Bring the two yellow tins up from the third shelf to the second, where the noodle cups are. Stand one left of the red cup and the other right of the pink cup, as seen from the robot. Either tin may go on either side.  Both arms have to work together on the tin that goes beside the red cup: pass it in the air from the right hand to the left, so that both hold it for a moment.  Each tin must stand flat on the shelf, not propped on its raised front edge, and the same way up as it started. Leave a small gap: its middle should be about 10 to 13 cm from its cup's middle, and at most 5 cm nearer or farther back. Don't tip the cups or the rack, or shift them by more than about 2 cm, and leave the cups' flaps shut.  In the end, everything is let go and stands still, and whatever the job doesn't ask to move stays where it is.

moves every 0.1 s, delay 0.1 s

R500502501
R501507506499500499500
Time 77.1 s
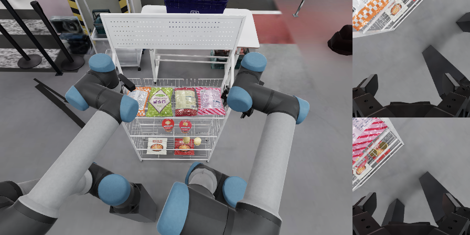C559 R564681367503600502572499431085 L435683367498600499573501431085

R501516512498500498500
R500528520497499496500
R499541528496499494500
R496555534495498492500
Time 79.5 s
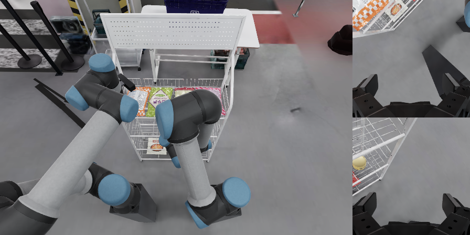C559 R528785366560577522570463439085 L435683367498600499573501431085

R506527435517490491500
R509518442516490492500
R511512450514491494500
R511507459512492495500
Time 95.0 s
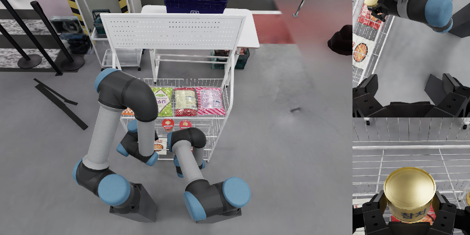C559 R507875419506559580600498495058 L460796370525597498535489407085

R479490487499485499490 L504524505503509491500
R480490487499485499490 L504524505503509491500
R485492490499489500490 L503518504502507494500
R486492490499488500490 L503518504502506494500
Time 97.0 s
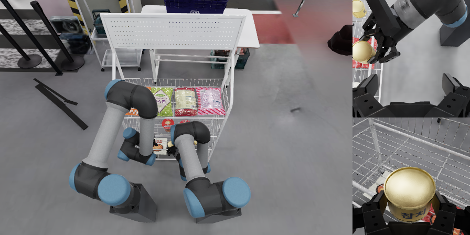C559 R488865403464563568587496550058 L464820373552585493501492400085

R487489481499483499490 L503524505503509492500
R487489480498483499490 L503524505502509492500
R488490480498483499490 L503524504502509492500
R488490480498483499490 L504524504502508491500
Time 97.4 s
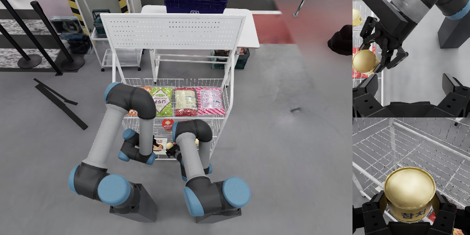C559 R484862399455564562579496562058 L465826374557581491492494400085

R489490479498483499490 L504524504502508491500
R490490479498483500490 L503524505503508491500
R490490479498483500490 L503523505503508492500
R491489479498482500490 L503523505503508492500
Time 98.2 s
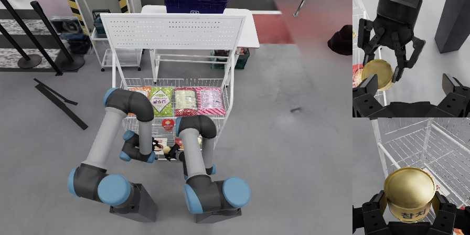C559 R479857389440567544557497582058 L467836376566573485478500402085

R495493484499488500490 L499504501
R496493485499489500490 L499502501
R496494485499489500490
R497494486499489499490
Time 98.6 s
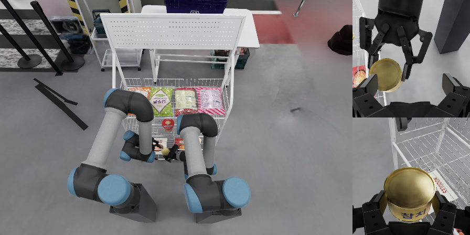C559 R478855384436567537548497588058 L467837376567573484477500403085

R497494486499490499490
R497494487499491499490
R497495488499492500490
R498496489499492500490
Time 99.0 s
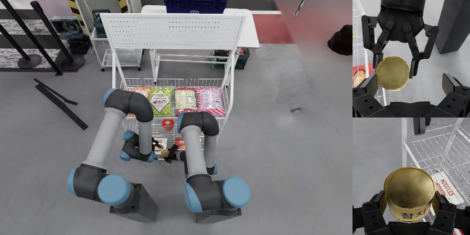C559 R477854381434568531540497592058 L467838376567573484477500403085

R498496491499493500490
R499496492499494500490
R499497492499494500490
R499497493499495500490
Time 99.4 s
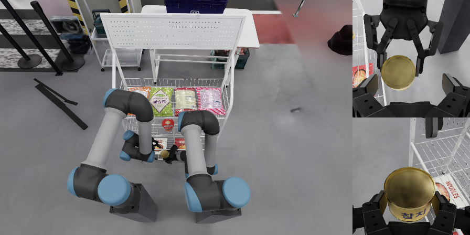C559 R476853379432568526534498594058 L467838376567573484477500403085

R499497493499495500490
R499498494499496500490
R499498495499496500490
R500498495499497500490
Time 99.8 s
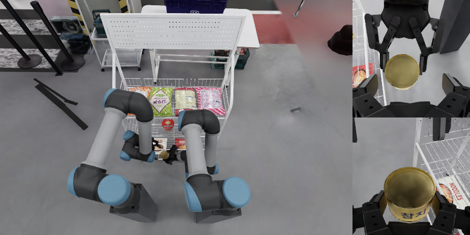C559 R476852377431568523530499595058 L467838376567573484477500403085

R500498496499497500490
R500498496
R500498496500497499490
R499499496
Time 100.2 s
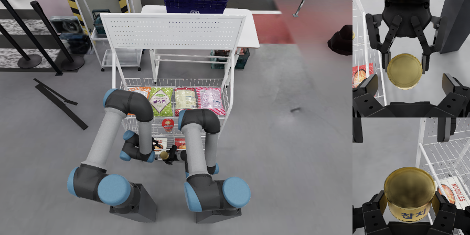C559 R476851376430569521528499596058 L467838376567573484477500403085

R499499496500497500490
R499499495499497500490
R499499495499497500490
R499498495499497500490
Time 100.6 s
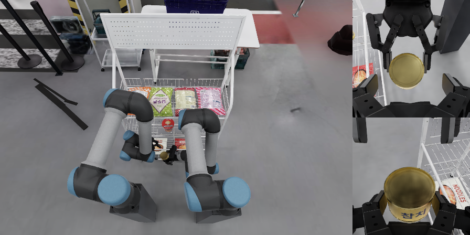C559 R476851375430569520526499597058 L467838376567573484477500403085

R500498496
R500499497
R500499498
hold
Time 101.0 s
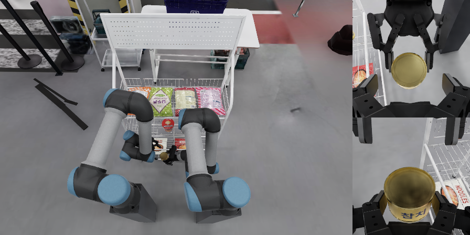C559 R475851374430569518524499597058 L467838376567573484477500403085

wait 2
L503504500
L506507499
L508510499
L509511500
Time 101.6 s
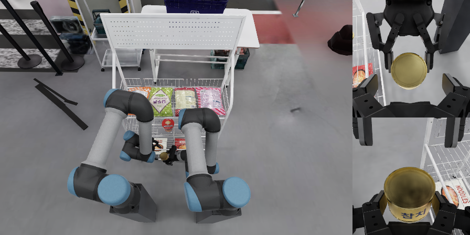C559 R475851374430569517524499597058 L468838376567573484477500403085

L509512500
L509511500
L508510501
L507509501
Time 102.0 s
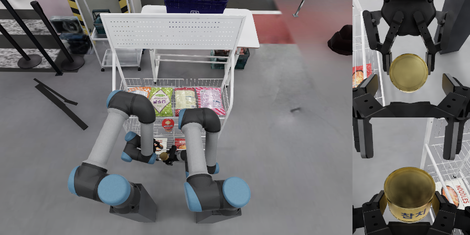C559 R475851374430569517524500597058 L470841375567573484477500403085

L507508501
L506508501
L506507501
L504506502
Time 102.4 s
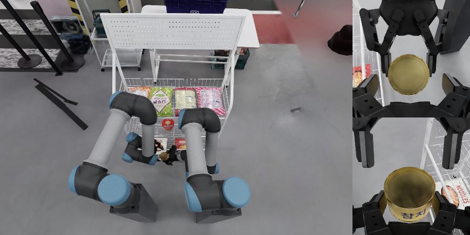C559 R475851374430569517524500597058 L471843375567573484477500403085

L504505502
L504504502
L504504502
L504504501
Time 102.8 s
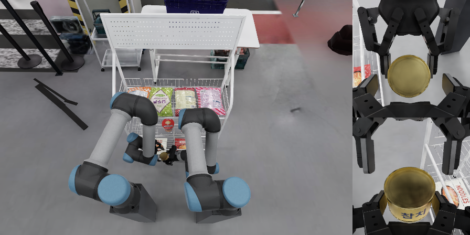C559 R475851374430569517524500597058 L472844375567572484477500403085

L503504501
L503504501
L503504502
L503503502
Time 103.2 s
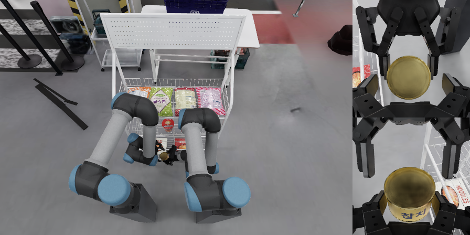C559 R475851374430569517524500597058 L473845375567572484477500403085

L503503502
L503503502
L503504502
L503504501
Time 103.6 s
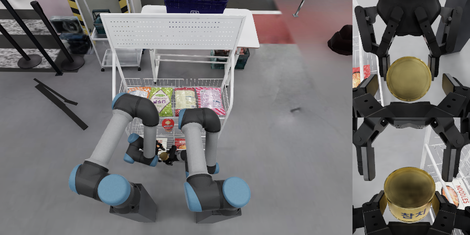C559 R475851374430569517524500597058 L474846375567572484477500403085

L503504501
L503503501
L502503502
L502502502
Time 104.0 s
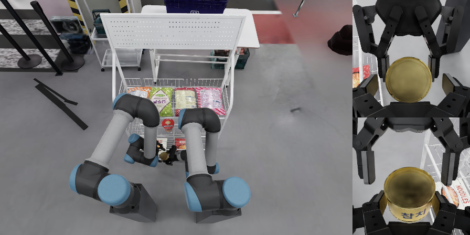C559 R475851374430569517524499597058 L474846374567572484477500403085

L501501502501500500460
L501501502501500500460
L500501502501500500460
L500501502
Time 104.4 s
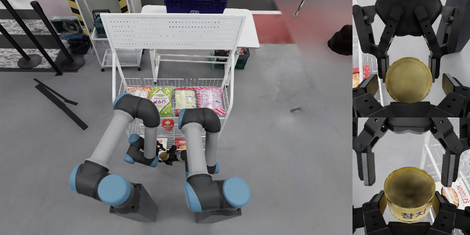C559 R475851374430569517524499597058 L474847374567572484477500403079

L500501502501500500460
L500500503500500500460
L499500504500500500460
L499500504500500500460
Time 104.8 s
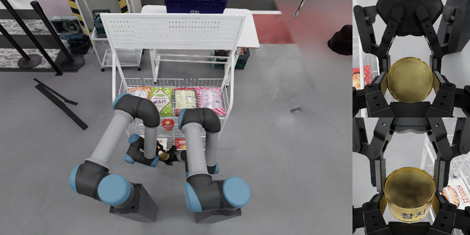C559 R476851374430569517524500597058 L475847374567572484477500403059

L499500504500500500460
L499500504
L499499504
L499499504
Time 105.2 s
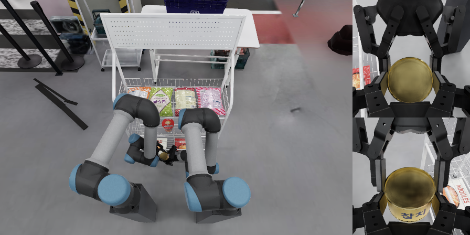C559 R476851374430569517524500597058 L475847374567572484477500403059

L499499504
L499499504
L499500504
L499500504
L499500503
L499500503
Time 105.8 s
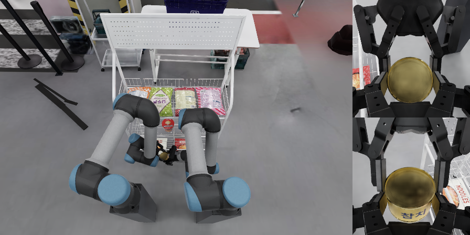C559 R476851374430569517524500597058 L475847375567572484477500403059

L499500503
L499500503
L499500503
L499500503
L499500503
L499500503
L499500503
L499500503
R500500501500500500527 L499500503
R500500501500500500527 L499500503
R500500501500500500527 L499500503
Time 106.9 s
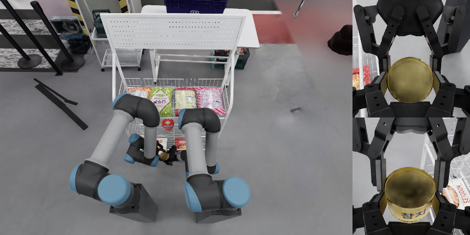C559 R476851374430569517524499597058 L474847375567572484477500403059

R500500500500500500527 L499500503
R500500500500500500527 L499500503
R500500500500500500512 L500499503
L501499503
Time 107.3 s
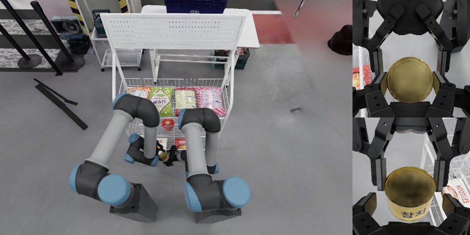C559 R475851374430569517524499597085 L474847375567572484477500403059

L501499502
L501499502
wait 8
R505504499 L497495501
R510507498 L493491501
R514510497 L488487502
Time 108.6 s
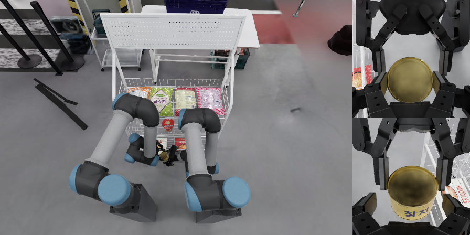C559 R476851374430569518524499597085 L474846376567572484477500403059

R516512495 L486485502
R517515497499503500500 L485484502500498500490
R516516498499506500500 L485483502500496500490
R513517502499511500500 L485482503499492501490
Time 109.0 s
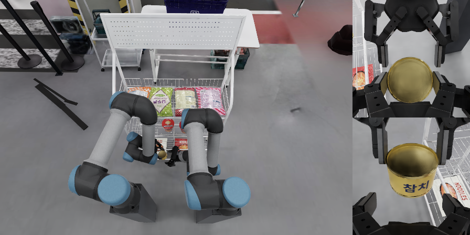C559 R479853374430569518524499597085 L471843377567572485477501403059

R510516505499514499500 L486482504499489501490
R508516509499518499500 L487481506499485501490
R506516511498521499500 L488480508498481502490
R504514510498520499500 L489482507499482502490
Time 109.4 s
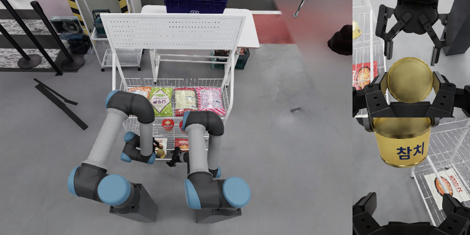C559 R482856376433569525535499594085 L468838378568573490486500401059

R503514511498521499500 L490482508498480502490
R502514511498522499500 L490482508498478502490
R501513509499519499500 L491484507498480502490
R502513510499520499500 L491483508498479502490
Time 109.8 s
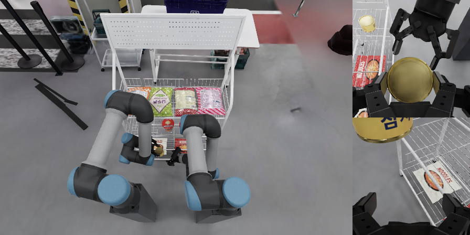C559 R483859380439570536551500586085 L466834381568574501502499400059

R502514511499521499500 L490483507498478502490
R502512509499519499500 L491485506499481502490
R502512509499519500500 L492486506499481502490
R503512509499519500500 L492486505499481502490
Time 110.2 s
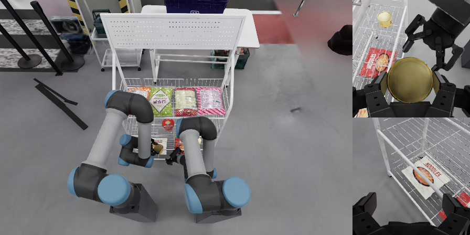C559 R484862383446571545564500576085 L464830383566575512519498402059

R504513509499519500500 L492487505498481502490
R505513510499520499500 L492487504498480501490
R507514511499521499500 L491487504498479502490
R509514512499522499500 L491486505498478502490
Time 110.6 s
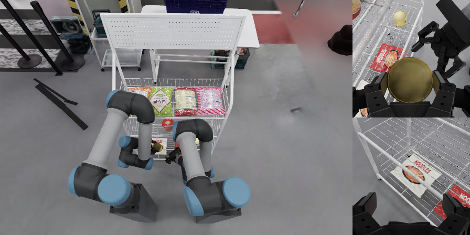C559 R485864386455571553576500565085 L462826386562575522535498406059

R509513511499520499500 L492488504498480502490
R512512511499520500500 L492489503498480502490
R513512511499519500500 L492489503498480502490
R515511510499519500500 L492490503498481502490
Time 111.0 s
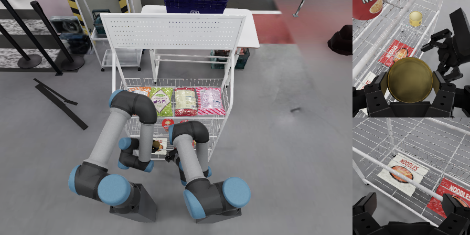C559 R487867390465572560586500551085 L461822388556577531551498414059

R516511510499518500500 L492490503498480502490
R518511509499517499500 L492490503498480501490
R519511509499517499500 L493490503498480501490
R520510508499515499500 L493490503498480501490
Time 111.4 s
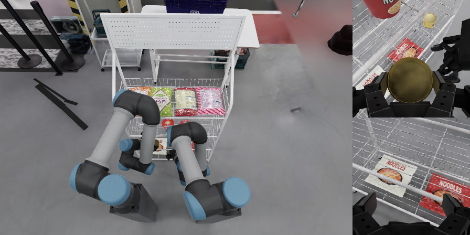C559 R491869394475572565593500537085 L459819389550577539564497423059

R521509508499514500500 L493490503498480502490
R521508507500513500500 L493491503498480502490
R522508507500512500500 L493490503498480502490
R523507507500511500500 L493490504498480502490
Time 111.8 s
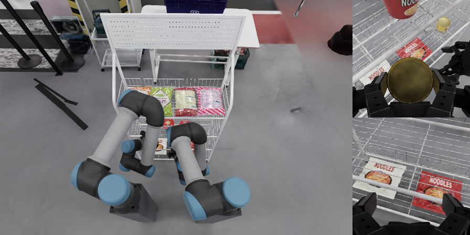C559 R496870397483572567597500525085 L458817391542579546576497435059

R524507506500511500500 L493490504498480502490
R524507506500510500500 L493490504499480502490
R524506506500510500500 L493490504499480502490
R524506506500509500500 L493490505499480502490
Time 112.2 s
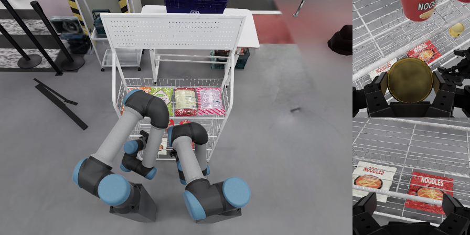C559 R501871399489572569599500517085 L456815392532580551586497449059

R525506506500509500500 L493490506499479502490
R525506506500509500500 L493490507499479502490
R525506505500509500500 L493490508499480502490
R525506505500509500500 L494491511499481502490
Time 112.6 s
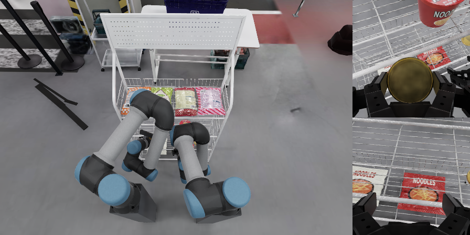C559 R507872401494571570600500509085 L455812394522581555593498465059

R525505505500509500500 L494492515498482502490
R525505506500509500500 L494493518498483502490
R524505505500509500500 L494493519498485502490
R524506506500509499500 L495495520499488501490
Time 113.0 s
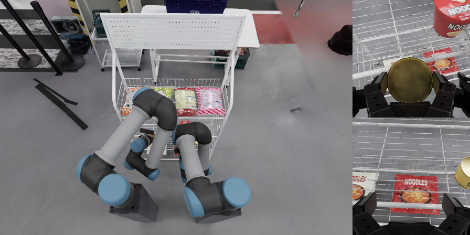C559 R512872404499571571600500502085 L453810397513581557598499479059

R524506505499510499500 L497497521499491501490
R524506505499510500500 L498498522500494501490
R525506505499510500500 L498499523500496501490
R525506506500509500500 L498500523500497501490
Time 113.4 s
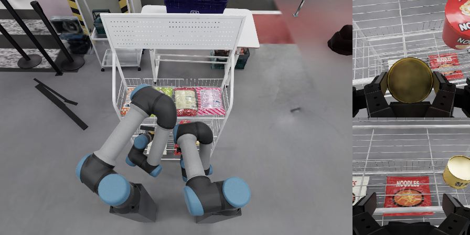C559 R518873406504571571600499494085 L453809402508582557599499488059

R524505506500509500500 L498500523
R524505506500509500500 L498500517
R524505505500509500500 L498500512
R524506505500509500500 L498500506
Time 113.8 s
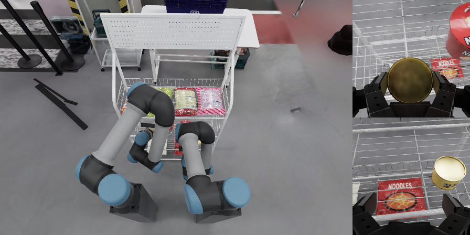C559 R523873408510570571599500487085 L453809408506582557599500489059

R524506505500509500500 L499501503
R519506503500507500500
R517505502500506500500
R516505502499506500500
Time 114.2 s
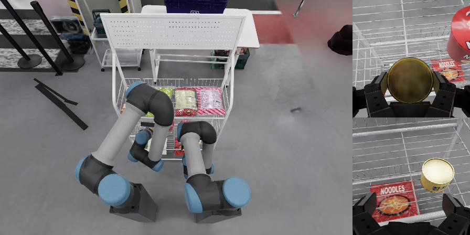C559 R528874410514570570598500480085 L453809409506582557599500490059

R516505502499506500500
R516505501499506500500
R515505502500505500500
R514504502500505500500
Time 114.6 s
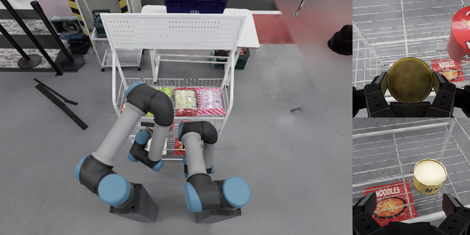C559 R532874411518570569597500476085 L453809409506582557599500490059

R512504501500505500500
R511504501499504500500
R510504500499504500500
R509504500499503500500
